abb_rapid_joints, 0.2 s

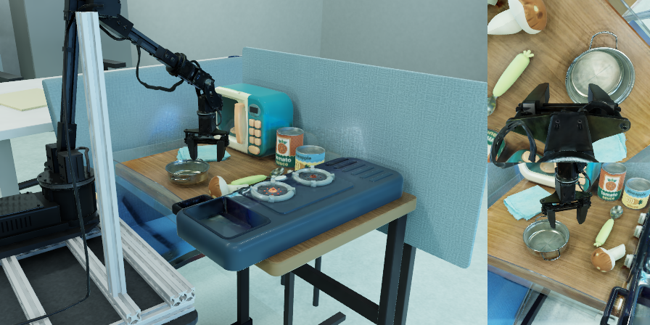R joints 2 10 24 5 53 -44, 307 21 62, 2 1 -100, -68 73 0, 50. Camera -218 -833 415, 55 76 -35, 81 -59 0
MoveAbsJ [2.1,9.5,24.0,5.1,53.1,-43.8], vmax, fine, tool0;
g_MoveTo 49.8;

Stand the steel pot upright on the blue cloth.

MoveAbsJ [2.3,9.5,24.2,4.7,53.1,-44.4], vmax, fine, tool0;
